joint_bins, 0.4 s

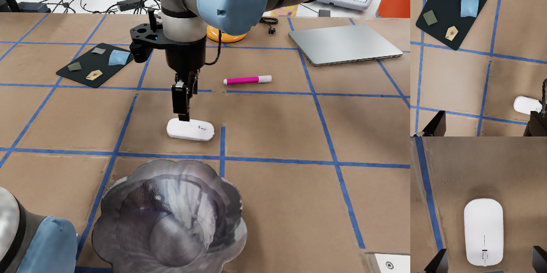R joints 126 -68 103 -126 -90 -48, 393 78 76, 0 0 -100, 99 -10 0, 88. L joints -89 -92 -89 -91 91 -7, 503 259 327, -3 2 -100, 14 -99 -3, 88. Camera -68 11 481, 68 5 -73, 6 -100 -1

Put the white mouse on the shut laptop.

129 140 135 109 128 129 255 128 128 128 128 128 128 255
